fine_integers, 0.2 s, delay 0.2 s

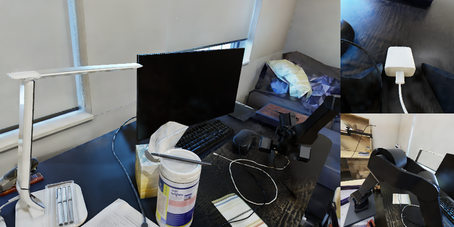R 271 -422 15, 18 -66 -73, -96 -29 2, 71. Camera 170 561 591, 51 -73 -45, -79 -60 8
27081,-42216,1480,20661,-15246,7917,7071

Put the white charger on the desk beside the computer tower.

27110,-41044,2895,20682,-15214,7924,6918
